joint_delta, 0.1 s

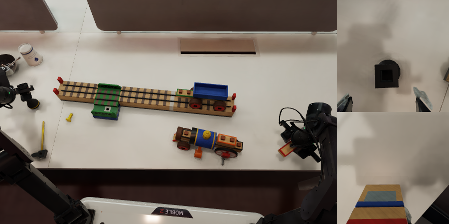R joints -19 95 69 -55 3 32, 303 -422 69, 8 -11 -99, -79 -62 0, 31. L joints 42 114 101 -45 10 15, 400 617 120, 45 20 -87, 41 -91 0, 63. Camera 15 5 878, 43 4 -90, 8 -100 0

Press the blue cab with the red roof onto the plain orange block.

R533491556425493428469 L500500500500500500501
